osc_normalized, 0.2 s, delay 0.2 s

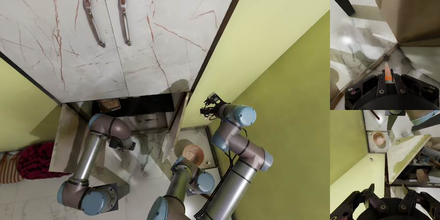R 380 -366 613, 49 1 -87, -2 100 0, 87. L 567 245 -234, 25 4 -97, 61 77 19, 20. Camera 75 6 1399, 38 -14 -92, -16 -98 9

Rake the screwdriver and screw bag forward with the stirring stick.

[0.000, 0.000, 0.000, 0.000, 0.000, 0.000, -1.00, 0.018, 0.043, -0.001, -0.046, 0.010, 0.082, 1.00]
